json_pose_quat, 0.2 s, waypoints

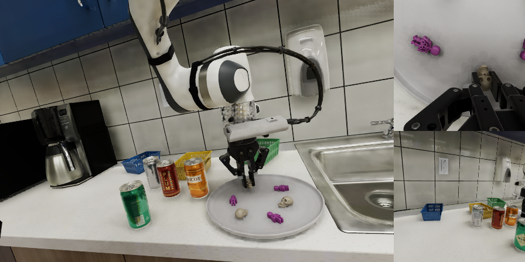R 492 -187 29, 0 1 -100, -46 89 1, 19. Camera -39 -269 287, 92 34 -17, 31 -93 -20
{"arm": {"position": [0.492, -0.187, 0.029], "rotation": [0.001, -0.238, 0.971, 0.006], "gripper": 0.019}}

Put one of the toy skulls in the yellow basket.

{"arm": {"position": [0.522, -0.144, 0.078], "rotation": [-0.001, -0.197, 0.980, 0.040], "gripper": 0.000}}
